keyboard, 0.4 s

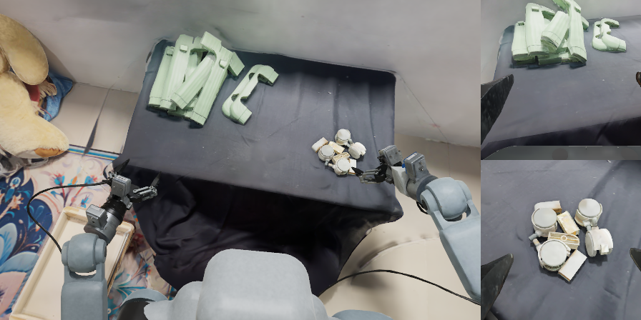R 393 1029 487, -33 68 66, 86 -8 51, 101. L -260 1006 453, 35 24 91, 93 1 -36, 101. Camera 1168, 1 91 42, 100 -2 0

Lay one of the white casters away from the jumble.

R> a4 f2 w39 k9 q8 l5
